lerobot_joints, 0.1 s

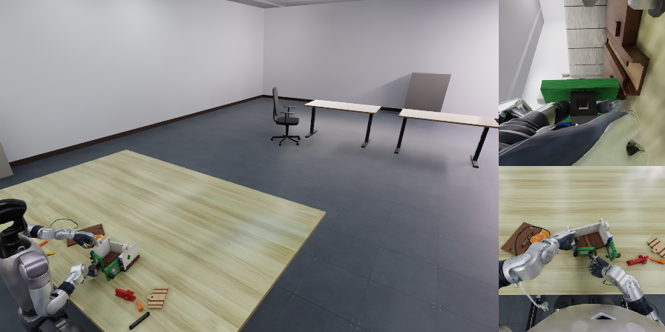R joints 5 -9 22 -16 92 23 -64, 255 -11 61, 85 52 -2, -3 1 -100, 23, tips -5 78 133, -2 115 132, -12 81 87, -26 81 86, -39 85 77. L joints -36 59 -56 -35 5 43 -7, 275 52 130, -8 -50 -86, 96 -26 6, 0, tips 6 88 128, 3 104 129, 12 82 88, 27 82 88, 40 85 79. Camera -206 -1270 1109, 76 50 -41, 55 -84 0
{"right_j1.pos": 4.7, "right_j2.pos": -8.8, "right_j3.pos": 22.0, "right_j4.pos": -16.2, "right_j5.pos": 92.1, "right_j6.pos": 23.0, "right_j7.pos": -63.8, "right_grip.pos": 26, "right_thumb_x.pos": -4.7, "right_thumb_y.pos": 78.2, "right_thumb_z.pos": 133.0, "right_index_x.pos": -2.1, "right_index_y.pos": 115.0, "right_index_z.pos": 132.4, "right_middle_x.pos": -11.5, "right_middle_y.pos": 80.7, "right_middle_z.pos": 86.5, "right_ring_x.pos": -26.4, "right_ring_y.pos": 81.3, "right_ring_z.pos": 85.7, "right_little_x.pos": -39.3, "right_little_y.pos": 84.9, "right_little_z.pos": 76.8, "left_j1.pos": -35.9, "left_j2.pos": 58.6, "left_j3.pos": -56.3, "left_j4.pos": -35.0, "left_j5.pos": 4.7, "left_j6.pos": 43.1, "left_j7.pos": -7.4, "left_grip.pos": 0, "left_thumb_x.pos": 5.6, "left_thumb_y.pos": 88.4, "left_thumb_z.pos": 127.8, "left_index_x.pos": 3.2, "left_index_y.pos": 103.8, "left_index_z.pos": 128.8, "left_middle_x.pos": 11.7, "left_middle_y.pos": 81.7, "left_middle_z.pos": 87.9, "left_ring_x.pos": 26.8, "left_ring_y.pos": 82.0, "left_ring_z.pos": 88.0, "left_little_x.pos": 40.1, "left_little_y.pos": 85.5, "left_little_z.pos": 79.3}

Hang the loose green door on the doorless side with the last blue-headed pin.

{"right_j1.pos": 4.7, "right_j2.pos": -8.8, "right_j3.pos": 22.0, "right_j4.pos": -16.2, "right_j5.pos": 92.1, "right_j6.pos": 23.0, "right_j7.pos": -63.8, "right_grip.pos": 0, "right_thumb_x.pos": -4.5, "right_thumb_y.pos": 77.7, "right_thumb_z.pos": 133.3, "right_index_x.pos": -2.2, "right_index_y.pos": 114.5, "right_index_z.pos": 132.3, "right_middle_x.pos": -11.5, "right_middle_y.pos": 80.7, "right_middle_z.pos": 86.5, "right_ring_x.pos": -26.4, "right_ring_y.pos": 81.3, "right_ring_z.pos": 85.7, "right_little_x.pos": -39.3, "right_little_y.pos": 84.9, "right_little_z.pos": 76.8, "left_j1.pos": -34.8, "left_j2.pos": 57.8, "left_j3.pos": -54.0, "left_j4.pos": -34.5, "left_j5.pos": 2.0, "left_j6.pos": 44.2, "left_j7.pos": -6.8, "left_grip.pos": 0, "left_thumb_x.pos": 5.6, "left_thumb_y.pos": 88.4, "left_thumb_z.pos": 127.8, "left_index_x.pos": 3.2, "left_index_y.pos": 103.7, "left_index_z.pos": 128.7, "left_middle_x.pos": 11.7, "left_middle_y.pos": 81.7, "left_middle_z.pos": 87.9, "left_ring_x.pos": 26.8, "left_ring_y.pos": 82.0, "left_ring_z.pos": 88.1, "left_little_x.pos": 40.1, "left_little_y.pos": 85.5, "left_little_z.pos": 79.3}
